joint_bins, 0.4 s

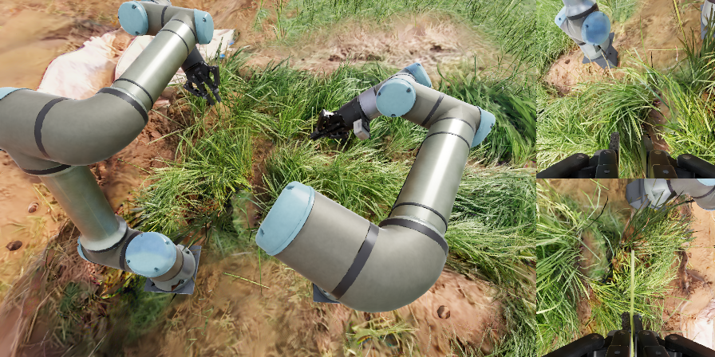R joints 59 -106 111 -69 -55 -38, 370 -167 479, -4 68 -73, 2 73 68, 5. L joints 80 -74 78 -67 -127 -3, 487 162 492, -47 -51 -72, -17 85 -49, 23. Camera -152 -41 1142, 48 1 -88, 6 -100 1

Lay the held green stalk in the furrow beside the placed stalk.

180 129 147 69 166 187 1 108 121 144 113 101 151 69
